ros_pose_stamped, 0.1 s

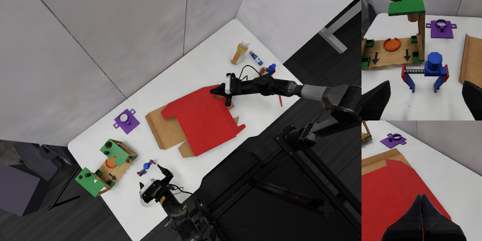R 414 -101 172, 58 62 -53, 73 -69 0, 0. L 292 343 152, 76 9 -65, 12 -99 0, 96. Camera 280 197 948, 15 -13 -98, -62 -78 1
right_pose: {position: {x: 0.4136, y: -0.1010, z: 0.1716}, orientation: {x: -0.803, y: -0.345, z: -0.447, w: 0.192}}
right_gripper: {position: 0.0000}
left_pose: {position: {x: 0.2919, y: 0.3433, z: 0.1517}, orientation: {x: -0.905, y: -0.057, z: -0.420, w: 0.026}}
left_gripper: {position: 0.0962}

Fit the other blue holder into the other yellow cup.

right_pose: {position: {x: 0.4135, y: -0.1011, z: 0.1714}, orientation: {x: -0.803, y: -0.345, z: -0.447, w: 0.192}}
left_pose: {position: {x: 0.2953, y: 0.3445, z: 0.1492}, orientation: {x: -0.905, y: -0.057, z: -0.420, w: 0.027}}
left_gripper: {position: 0.0965}
